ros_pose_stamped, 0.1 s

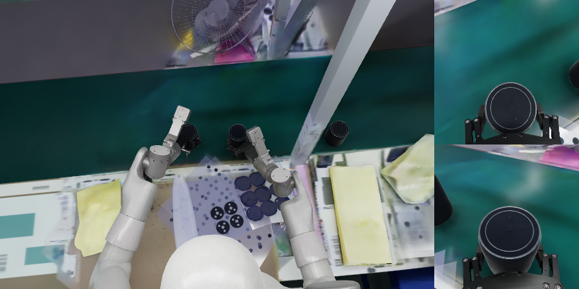R 576 -109 59, 81 42 -42, 46 -89 0, 70. L 593 73 95, 63 -31 -71, -44 -90 0, 70. Camera 33 -3 1293, 40 -2 -92, -9 -100 -2
right_pose: {position: {x: 0.5761, y: -0.1088, z: 0.0586}, orientation: {x: -0.818, y: -0.199, z: -0.525, w: 0.129}}
right_gripper: {position: 0.0701}
left_pose: {position: {x: 0.5930, y: 0.0733, z: 0.0949}, orientation: {x: 0.900, y: -0.212, z: 0.371, w: 0.084}}
left_gripper: {position: 0.0700}

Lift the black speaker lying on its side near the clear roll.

right_pose: {position: {x: 0.5767, y: -0.1089, z: 0.0625}, orientation: {x: -0.816, y: -0.199, z: -0.528, w: 0.130}}
right_gripper: {position: 0.0579}
left_pose: {position: {x: 0.5919, y: 0.0729, z: 0.0978}, orientation: {x: 0.900, y: -0.211, z: 0.371, w: 0.086}}
left_gripper: {position: 0.0585}
